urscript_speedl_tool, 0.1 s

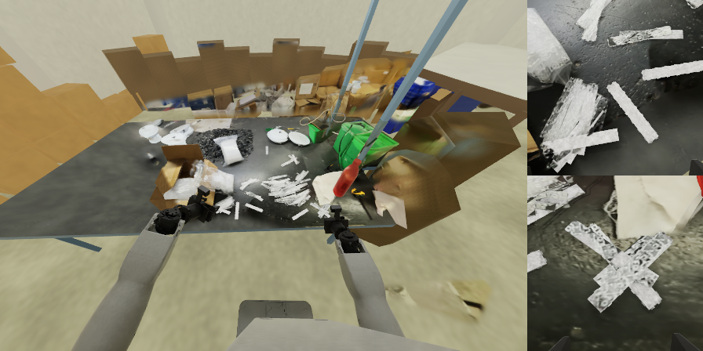R 334 730 340, 9 62 78, 99 -13 -1, 48. L -252 595 351, 33 65 68, 85 11 -51, 75. Base. Camera 863, -1 75 66, 100 2 0

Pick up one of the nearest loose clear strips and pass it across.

speedl(in_tool([0.000, 0.000, 0.000, 0.00, 0.00, 0.00]), a=5) # right
rq_move(119) # right
speedl(in_tool([0.047, -0.039, -0.019, -0.60, 0.04, 0.44]), a=5) # left
rq_move(85) # left
set_base([0.000, 0.000, 0.00])
